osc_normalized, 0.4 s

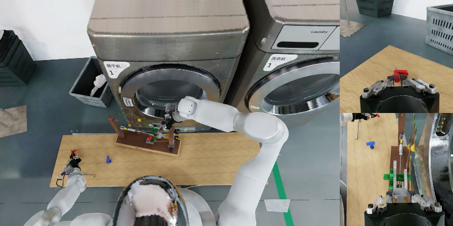R 508 19 448, 8 48 -87, 98 -17 0, 30. L 463 651 142, 76 44 -49, 55 -83 10, 13. Camera 41 -41 1491, 47 1 -88, -3 -100 -2

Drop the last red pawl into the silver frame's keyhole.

[0.000, 0.000, 0.000, 0.000, 0.000, 0.000, 1.00, 0.086, -0.272, 0.016, -0.158, -0.035, -0.072, 1.00]
